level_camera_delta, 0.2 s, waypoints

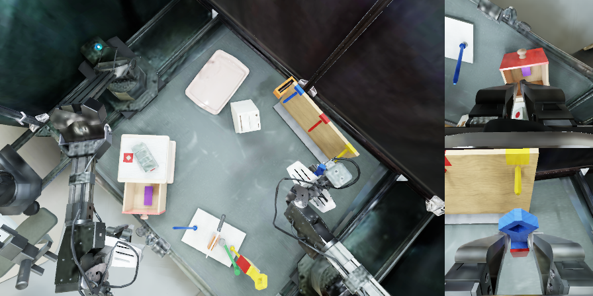R 289 742 36, 56 70 45, 61 1 -79, 22. L -245 687 -115, 7 97 23, -98 2 21, 2. Camera 885, 0 99 14, 100 0 0

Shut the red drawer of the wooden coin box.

R500500500500500500478 L500521491502504499499
